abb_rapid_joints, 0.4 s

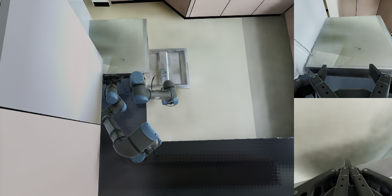R joints -260 -224 -45 -9 131 100, -359 -411 109, 24 -62 -75, 96 3 28, 0. L joints -142 -100 -121 0 68 24, 200 -323 1075, 13 -77 -62, -99 -10 -9, 87. Camera -76 141 2418, 0 -20 -98, -100 2 0
T_ROB_R: MoveAbsJ [-260.1,-224.2,-45.5,-9.5,130.8,100.1], vmax, fine, tool0;
T_ROB_R: g_MoveTo 0.1;
T_ROB_L: MoveAbsJ [-141.8,-100.3,-121.5,-0.3,68.2,24.2], vmax, fine, tool0;
T_ROB_L: g_MoveTo 87.0;

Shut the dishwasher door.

T_ROB_R: MoveAbsJ [-257.8,-228.2,-39.6,-9.4,131.1,103.1], vmax, fine, tool0;
T_ROB_L: g_MoveTo 87.1;
